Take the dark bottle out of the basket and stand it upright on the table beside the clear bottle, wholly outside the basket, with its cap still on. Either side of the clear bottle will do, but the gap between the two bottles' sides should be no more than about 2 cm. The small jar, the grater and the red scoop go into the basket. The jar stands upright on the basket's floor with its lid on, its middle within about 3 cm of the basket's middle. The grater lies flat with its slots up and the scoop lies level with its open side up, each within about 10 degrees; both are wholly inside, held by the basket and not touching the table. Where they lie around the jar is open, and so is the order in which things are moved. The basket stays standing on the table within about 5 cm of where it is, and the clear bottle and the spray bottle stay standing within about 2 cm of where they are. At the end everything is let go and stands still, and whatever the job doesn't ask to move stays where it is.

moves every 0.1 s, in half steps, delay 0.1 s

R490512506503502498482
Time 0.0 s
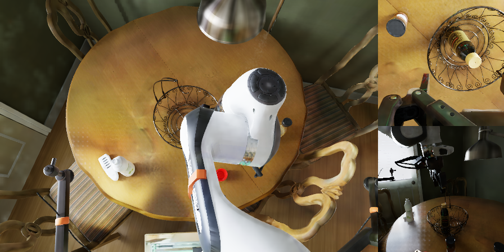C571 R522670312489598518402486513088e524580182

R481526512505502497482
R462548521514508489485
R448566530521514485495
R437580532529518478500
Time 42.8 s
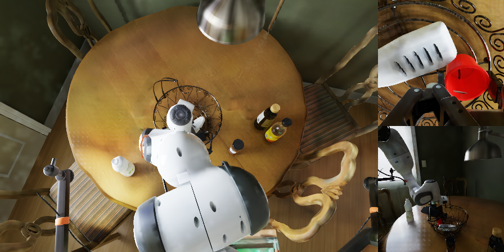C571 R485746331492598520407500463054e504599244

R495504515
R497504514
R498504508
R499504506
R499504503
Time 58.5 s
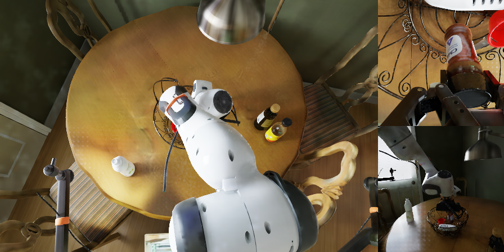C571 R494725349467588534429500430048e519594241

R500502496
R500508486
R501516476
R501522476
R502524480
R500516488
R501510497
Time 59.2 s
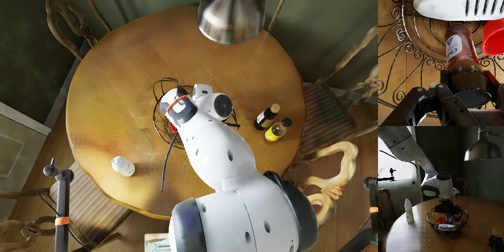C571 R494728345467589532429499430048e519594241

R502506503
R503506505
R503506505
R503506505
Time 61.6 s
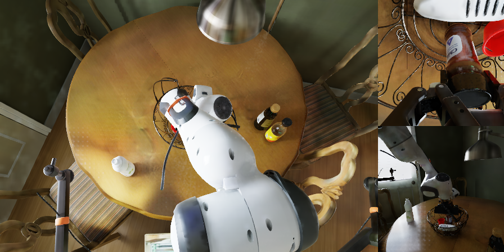C571 R494728345467588533429500430051e520594241

R506488494500502500517
R515466486502500499509
R524450478
R538442462
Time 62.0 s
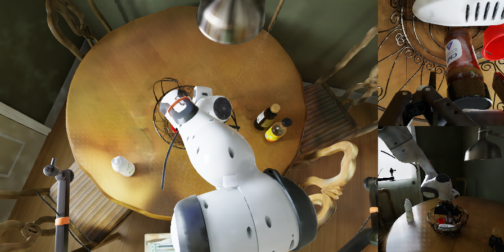C571 R495729345467589533428500430072e520594241

R546440446
R541436444
R533432451
R519424474
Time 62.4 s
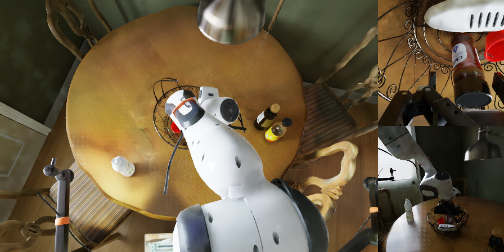C571 R501725343469589535428501431072e521591237

R512420493
R510424496
R510428494
R505444490
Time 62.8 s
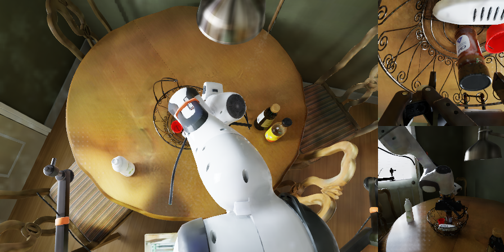C571 R503717344468588535429502430072e522588232

R503458486
R501470483
R500476481
R500478481
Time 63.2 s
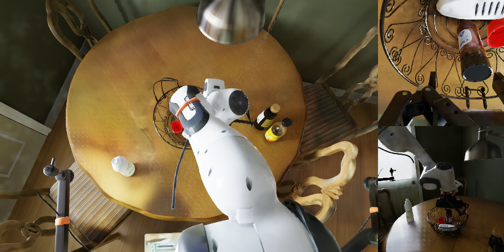C571 R504714344468588535429502430072e522588230

R499478484
R500482486
R500490486
R501498490
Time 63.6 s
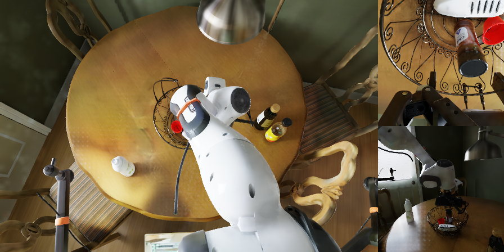C571 R504711343467588534429501430072e522586228

R501504494
R500506500
R499504503
R499502506
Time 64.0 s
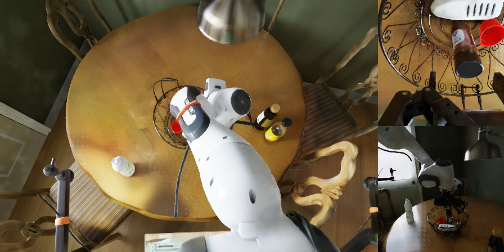C571 R504711341467588533429500430072e522586226

R499502506
R499502506
R499502506
R499502506
R499502506
R499502506
R499502506
R500502507
R501502506
R501502506
R501502506
R502502503
R502502503
hold
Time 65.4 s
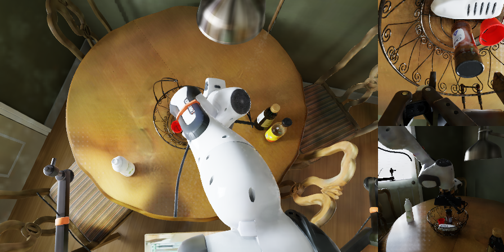C571 R503711342467588533429500430072e522586227

hold
hold
hold
hold
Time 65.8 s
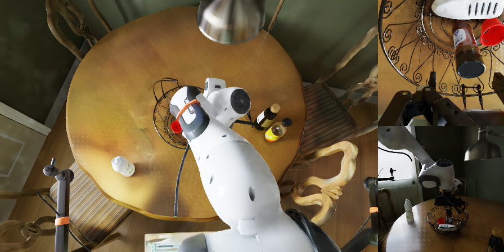C571 R504711342468588534429500430072e522586227

hold
hold
hold
hold
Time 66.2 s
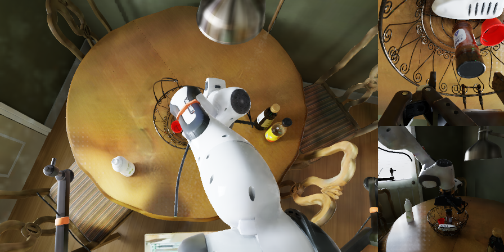C571 R504711342468588534429500430072e522586227

hold
hold
hold
hold
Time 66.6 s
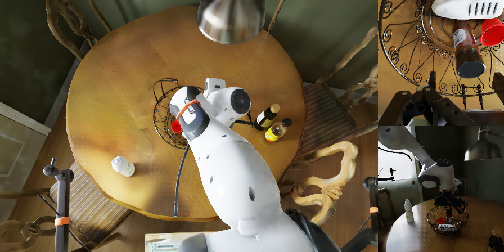C571 R504711342468588534429500430072e522586227

done
